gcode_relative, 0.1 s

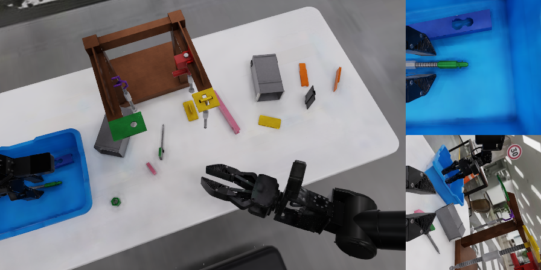R 363 -43 140, 64 76 -12, 68 -63 -37, 28. L 513 404 19, 3 0 -100, -99 12 -3, 27. Camera 227 17 817, 33 -11 -94, -32 -95 0

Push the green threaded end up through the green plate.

T1 G91 G1 X-1.5 Y1.3 Z-0.8 A0.1 B0.3 C-0.8 S28.5
T2 G91 G1 X0.0 Y0.0 Z0.0 A0.0 B0.0 C0.0 S28.0
